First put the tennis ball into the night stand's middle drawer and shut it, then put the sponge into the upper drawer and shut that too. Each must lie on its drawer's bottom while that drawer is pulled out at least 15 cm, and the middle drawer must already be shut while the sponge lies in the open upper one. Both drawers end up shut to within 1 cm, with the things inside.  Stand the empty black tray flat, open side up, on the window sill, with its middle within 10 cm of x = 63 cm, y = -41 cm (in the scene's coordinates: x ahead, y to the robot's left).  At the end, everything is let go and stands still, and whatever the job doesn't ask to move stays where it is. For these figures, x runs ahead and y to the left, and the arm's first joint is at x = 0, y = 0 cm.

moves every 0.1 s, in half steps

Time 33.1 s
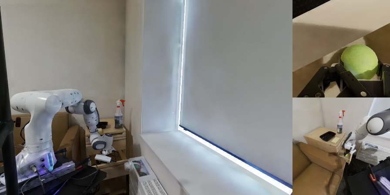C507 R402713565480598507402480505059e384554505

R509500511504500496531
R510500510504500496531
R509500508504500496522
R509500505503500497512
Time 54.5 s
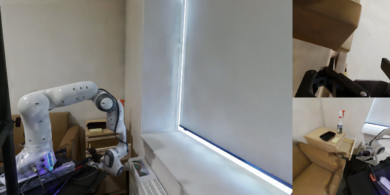C507 R388648521417494556487405471090e435533468

R499390499485504481500
R489386520475506468500
R479390552466508460500
R467392573462506459500
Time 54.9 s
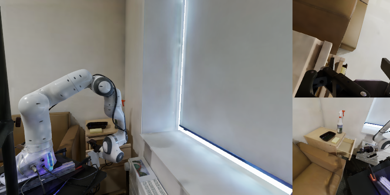C507 R389635525420511559474405483090e429510468

R457400586459506459500
R455408592456506459500
R460420586456506459500
R467428582459508459500
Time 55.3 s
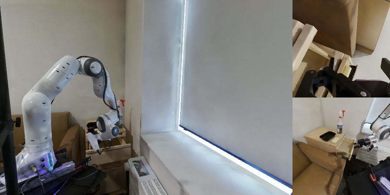C507 R383623540427540555454411504090e409484472

R474440580459510459500
R477448580461512460500
R485464557474510472500
R483474561475512474500
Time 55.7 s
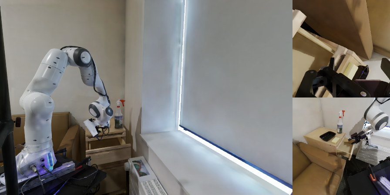C507 R380616551439563548438424522090e391472471

R486484567472514474500
R487492573470524474500
R483492583470530474500
R480496585470534474500
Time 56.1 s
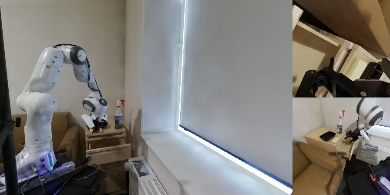C507 R378615559455579543433439542090e382469472

R481500584471536475500
R481504587471538475500
R483510588472538477500
R487520587474536478500
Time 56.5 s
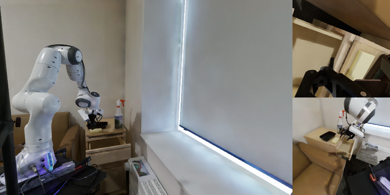C507 R375612569474590536435457563090e373469476

R491526571480528484500
R494534574478530482500
R495538575477532481500
R496536568483526484500
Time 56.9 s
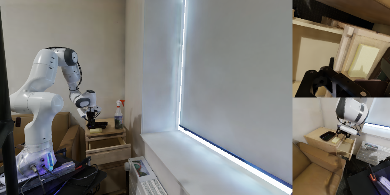C507 R374613577489595529443470576090e363472480

R487538575478526482500
R489536556483516489500
R495536561480518486500
R496538560478520485500
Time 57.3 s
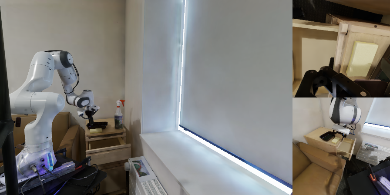C507 R372615584498597523451479585090e354477485

R496538560478520485500
R494536553481514488500
R496536548481512488500
R500534541483510489500
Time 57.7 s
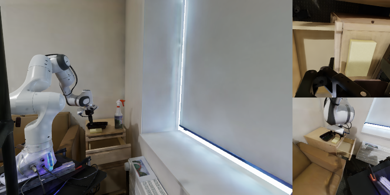C507 R370617589505599516459488590090e347483489

R503530538484510488500
R501528534484508488500
R498528531486508489500
R497528530486508489500
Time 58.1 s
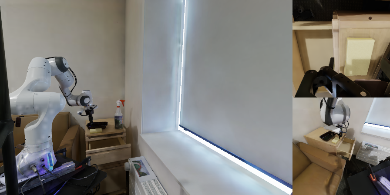C507 R370618593509599511464493593090e343487491

R497528530486508489500
R499526524487504490500
R501524520490500493500
R502522513491498495500
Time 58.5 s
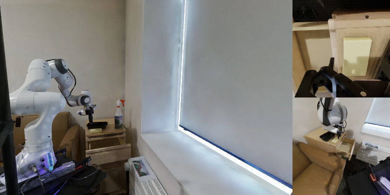C507 R370619595512599508467496594090e341491493

R503520508491498495500
R502518507490498496500
R500516506491498497500
R499514507494498497500
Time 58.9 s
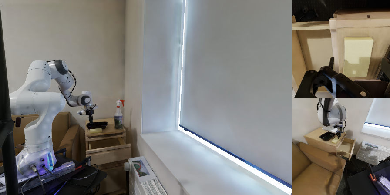C507 R370621595512599505467499594090e341492494

R499510507
R500506506
hold
hold
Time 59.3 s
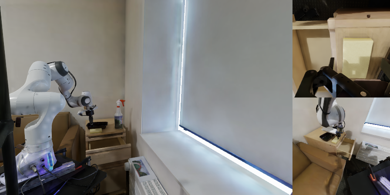C507 R370622596513599504466501594090e341495496

R499496499
R500496497
R498496496
R498496496
R498496496
R498496496
R498496496
R498496496
R498496496
R498498496
R498498496
R498498496
R498500496
R498500496
